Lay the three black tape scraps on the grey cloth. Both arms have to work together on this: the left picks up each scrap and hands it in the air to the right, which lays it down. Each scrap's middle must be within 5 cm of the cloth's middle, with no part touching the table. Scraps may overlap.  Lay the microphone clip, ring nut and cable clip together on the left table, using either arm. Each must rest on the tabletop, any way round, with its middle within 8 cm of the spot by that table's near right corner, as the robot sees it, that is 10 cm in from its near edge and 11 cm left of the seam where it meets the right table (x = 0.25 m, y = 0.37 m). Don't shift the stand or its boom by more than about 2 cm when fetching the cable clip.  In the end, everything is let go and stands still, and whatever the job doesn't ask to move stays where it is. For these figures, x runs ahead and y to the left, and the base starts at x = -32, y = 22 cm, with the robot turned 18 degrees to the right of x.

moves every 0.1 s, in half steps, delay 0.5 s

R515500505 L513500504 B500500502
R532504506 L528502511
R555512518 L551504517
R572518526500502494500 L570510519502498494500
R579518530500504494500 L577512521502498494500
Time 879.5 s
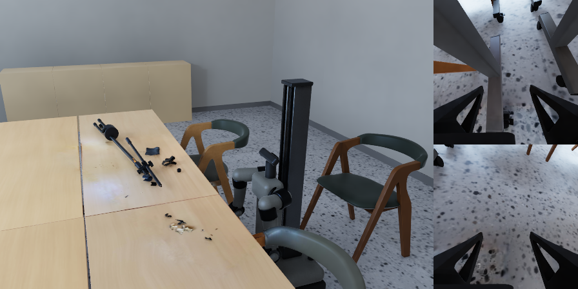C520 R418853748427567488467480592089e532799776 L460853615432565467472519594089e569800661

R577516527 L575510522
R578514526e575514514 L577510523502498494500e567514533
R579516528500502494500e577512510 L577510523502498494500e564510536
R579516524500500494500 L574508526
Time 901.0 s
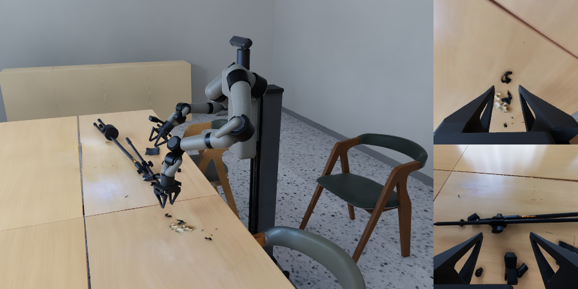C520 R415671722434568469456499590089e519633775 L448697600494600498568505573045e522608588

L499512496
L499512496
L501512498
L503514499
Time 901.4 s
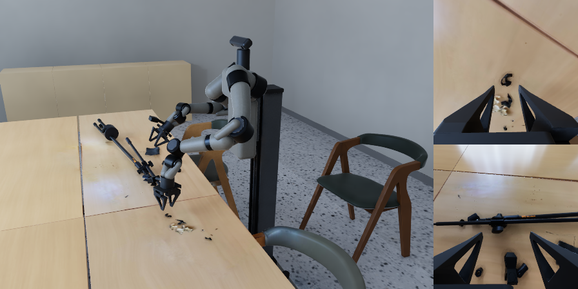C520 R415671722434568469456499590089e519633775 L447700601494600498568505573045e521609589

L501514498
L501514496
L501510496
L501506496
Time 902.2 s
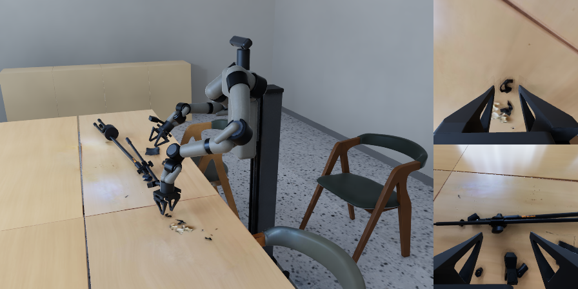C520 R415671722434568469456499590089e519633775 L447705601494600498568505573045e520612590

L501506496
L501506496
L501506496
L501506496
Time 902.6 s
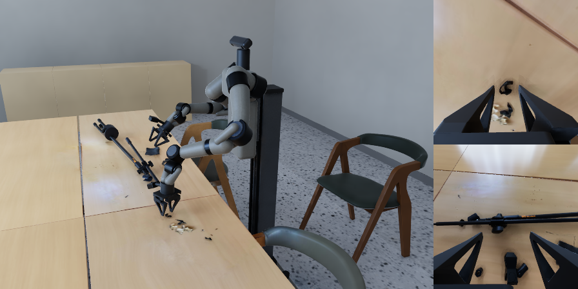C520 R415671722434568469456499590089e519633775 L447706601494600498568505573045e520613591

L501506496
L502506494
L501506496
L500500500
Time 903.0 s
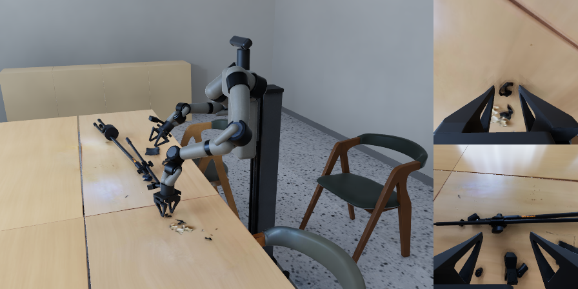C520 R415671722434568469456499590089e519633775 L447708601494600498568505574045e520614591

hold
hold
hold
L503502497500500500495
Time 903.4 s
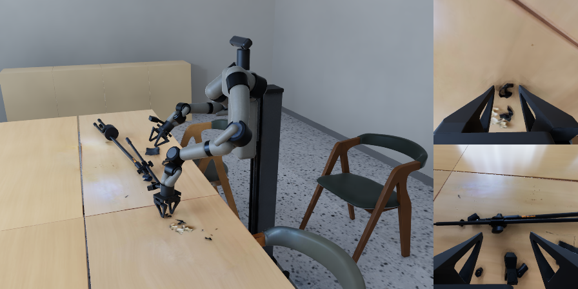C520 R415671722434568469456499590089e519633775 L447708601494600498568505574046e520614592

L503502499500500500495
L503502497500500500492
L504504499501500498492
L503502499501500498492
L504504495500500500492
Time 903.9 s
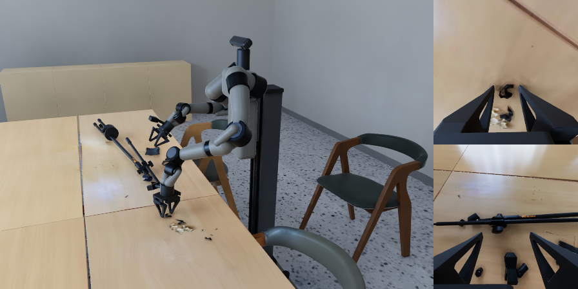C520 R415671722434568468456499590089e519633775 L447708601494600498568506574046e520614592

L504504495498500499492
L502502494498500499492
L504502495498500499492
L505502497500500500492
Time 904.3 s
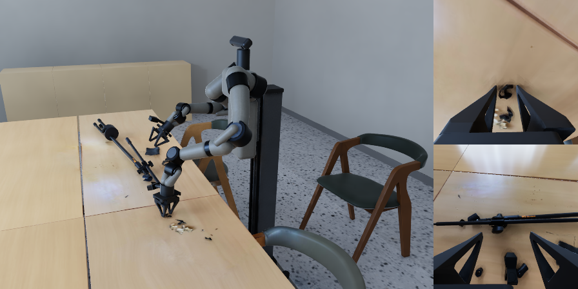C520 R415671722434568468456499590089e519633775 L447708601494600498568505573035e520614592

L503500497500500500495
L504502499500500500492
L504502499501500498492
L504502499501498498492
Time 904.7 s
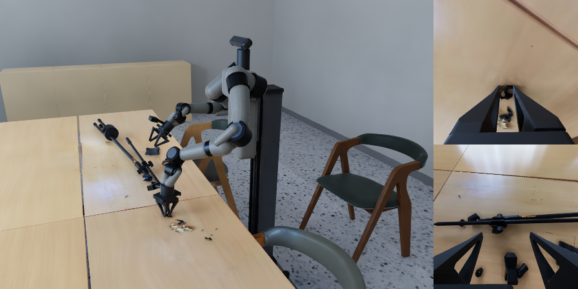C520 R415671721434568468456499590089e518633775 L447709601494600498568505574025e520614592

L506502500501500498492
L507502498501500498495
L507502498501500498495
L506502500501500498506
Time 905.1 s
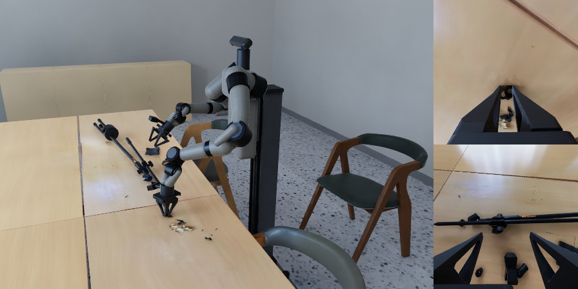C520 R415671721434568468456499590089e518633775 L446708601494600498568506573021e520614592

L506502500
L506502500
L506502500
L506502500
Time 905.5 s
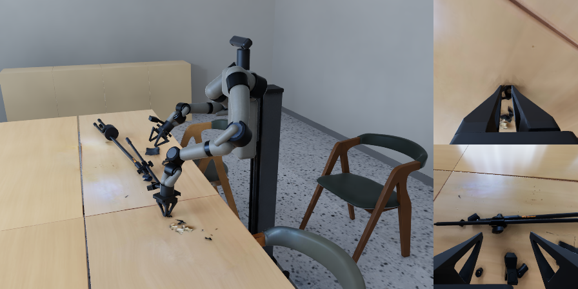C520 R415671721434568468456499590089e519633775 L446708601494600498568506573018e520614592

L506500500
L504500501
L504500499
hold
hold
L504500499
L504500499
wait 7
R506498494493496496495 L501490503502500501508
R513498487489494490495 L500478506
R522500478480490485495 L499458516508504507500
R528500473473488480495e513512485 L495442528513506513500
R530502472470488477495e513512485 L494440532517508518500
R529500470467490479495 L496446537518508521500
R526496471469490479495 L502458551522510522500
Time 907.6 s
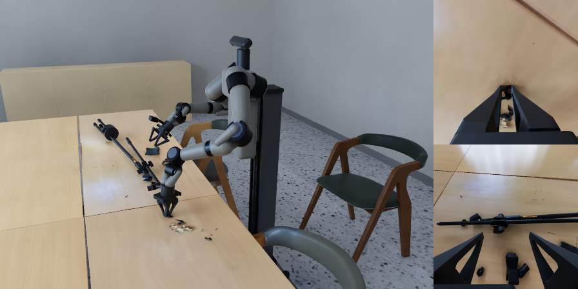C520 R416671721435568466455502589085e519633775 L448708600494600498568506574018e521614591

R528498471469488479495 L501464559523510525500
R529496470469486479495 L503468562525510525500
R528494471469488479495 L503470562525510525500
R528496471469488479495 L501468559525510525500
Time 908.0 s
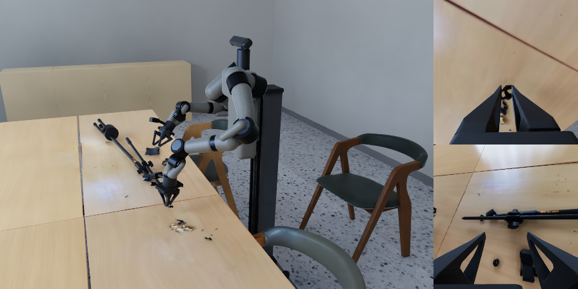C520 R421672716447569450450522584079e520634774 L447699606488599508570503571019e526610587

R529496470469486479495 L500466563525510525500
R532496468470486477495 L500466563525510525500
R529494470469486479500 L500466563525510525500
R527494469469486479500 L500466563525508525500
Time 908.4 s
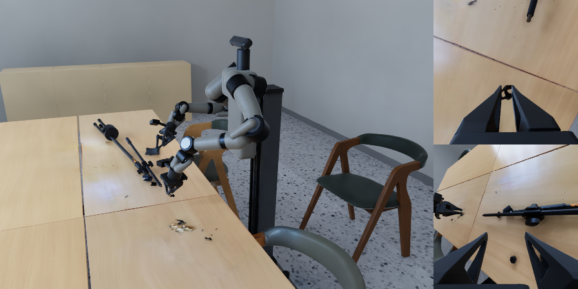C520 R427672709464562430449550570070e520634774 L448691620472591530576502565019e536607584

R529494470469486479500 L498464565527508526500
R526492471471486480500 L498464565527510526500
R526492471471486480500 L498464563527510526500e504512506
R528492471469486479500 L500464565527510526500e501518509
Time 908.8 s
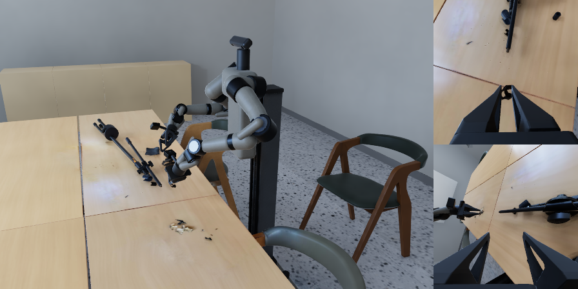C520 R433672704479549415452571552062e519634774 L449685634461578549581503558019e542607583

R528490473469488479500 L496466562525508525500
R526492473469488479500 L493464565527508526500
R524492472469488479500 L497466566528508524500
R520492473472488482500 L500470565526510523500
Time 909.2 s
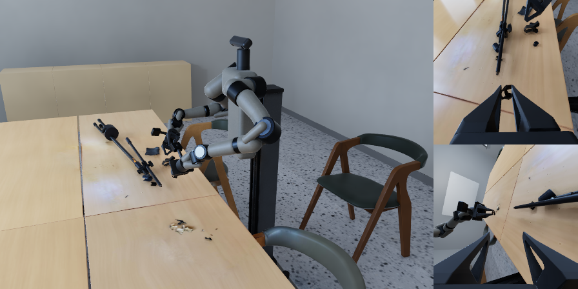C520 R439672697494532405460586531062e515633775 L451678648455559567585506552019e546609584

R515492473477490486500 L500470559524510523500
R509490480484492491500 L497478541518506514500
R504488476487494494500 L495484528511504510500
R505490472487496494500 L495486522508502509500
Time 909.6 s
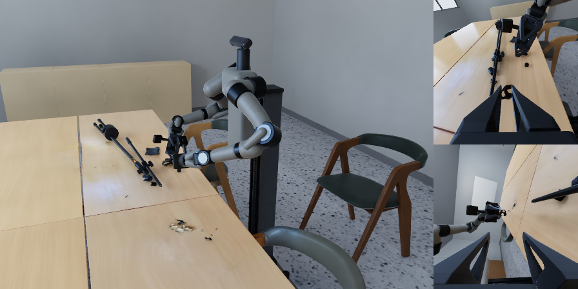C520 R445671692505512401472596510062e511633775 L451672660452539579587511548019e547614586

R506488470487496494500 L496486520508502509500
R504492476489496494500 L495488515506502506500
R501490485492498497500 L497492509505502504500
R500492487 L494494504
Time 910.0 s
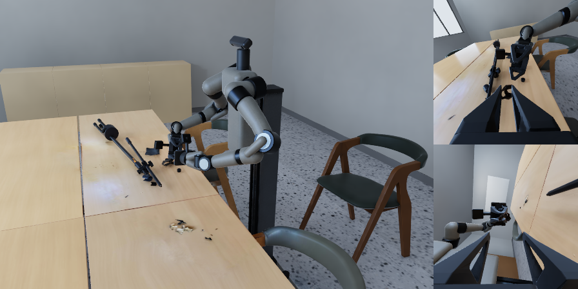C520 R450671687514494401484598492062e506634773 L452667671454518587589515544019e547623592

R502492486494498498500 L495496503
R504492482495496496500 L495494503
R501494484495498496500 L495494503
R499494485 L495494503
